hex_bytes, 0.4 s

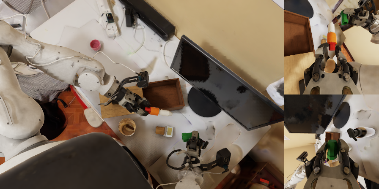R 202 860 80, 28 51 81, 16 81 -56, 31. L 13 858 175, 78 45 -43, -5 -64 -77, 20. Camera 1041, 0 96 27, 100 0 0

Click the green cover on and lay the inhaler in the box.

7D876D9068228748C8FFF8027F282380E86E7F3FFF
